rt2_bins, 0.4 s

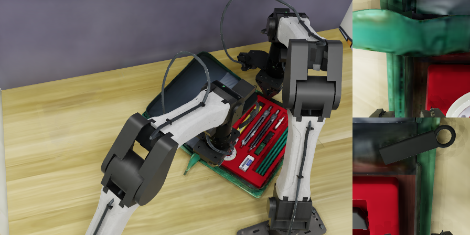R 358 -365 40, -1 0 -100, 59 -81 -1, 14. L 213 -146 38, 0 -1 -100, 56 -83 0, 14. Camera -249 109 989, 53 -18 -83, -32 -95 0

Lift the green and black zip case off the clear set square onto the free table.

0 128 129 120 128 128 128 214 128 128 121 128 128 128 214
